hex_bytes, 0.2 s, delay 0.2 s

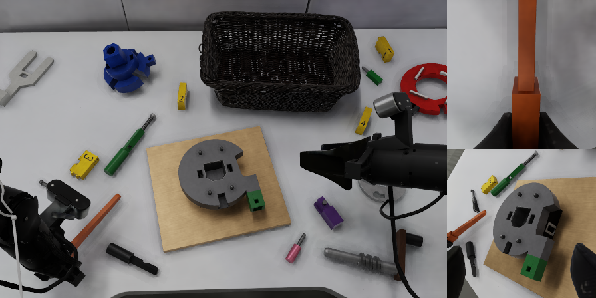R 140 526 290, -82 45 35, 57 63 52, 70. L -254 670 172, -2 100 -2, 84 1 -54, 14. Camera 698, 1 87 50, 100 -1 0

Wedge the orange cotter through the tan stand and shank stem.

80080080080080080049D8F67877F080D8279D1FFF
